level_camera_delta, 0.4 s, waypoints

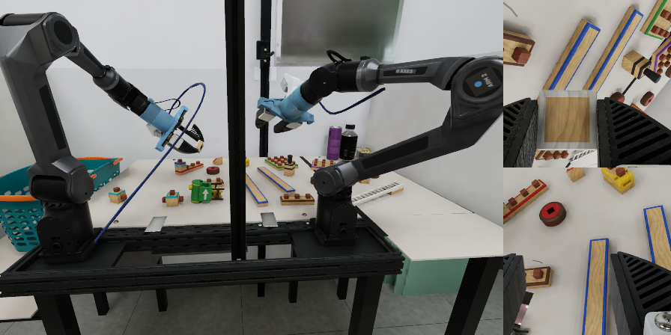R 50 105 723, -46 51 73, 89 30 35, 46. L -179 176 786, 70 65 30, 37 -68 63, 30. Camera 318, 0 31 95, 100 0 0

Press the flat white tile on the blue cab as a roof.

R576480500478509456501 L463522551541531538470
